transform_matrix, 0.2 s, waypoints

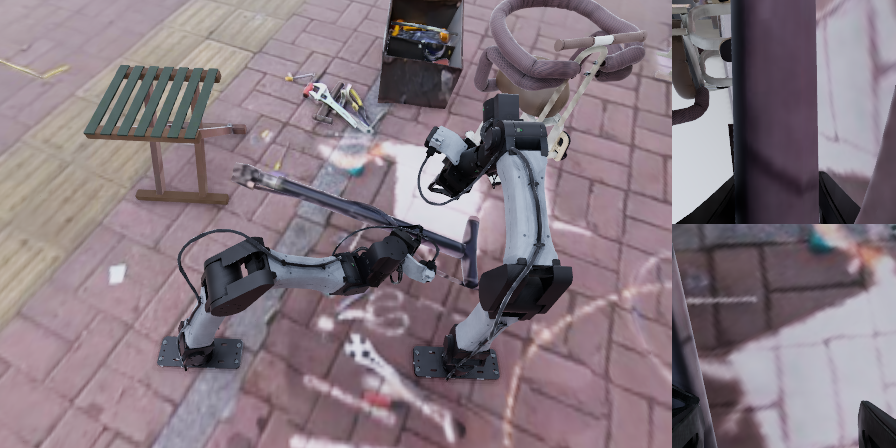R 349 -244 287, 35 42 -84, 87 -47 13, 75. L 272 -208 149, 73 -62 -29, -20 21 -96, 36. Camera -183 -34 963, 51 2 -86, 4 -100 -1
right matrix: 0.342 0.872 0.349 0.349 0.777 -0.472 0.416 -0.244 0.528 0.129 -0.840 0.287; gripper: 0.075
left matrix: -0.657 -0.204 0.726 0.272 -0.753 0.213 -0.622 -0.208 -0.027 -0.956 -0.294 0.149; gripper: 0.036

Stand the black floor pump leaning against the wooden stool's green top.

right matrix: 0.352 0.871 0.342 0.351 0.776 -0.476 0.414 -0.244 0.524 0.120 -0.843 0.285
left matrix: -0.626 -0.238 0.743 0.268 -0.780 0.196 -0.595 -0.191 -0.004 -0.951 -0.308 0.154; gripper: 0.000
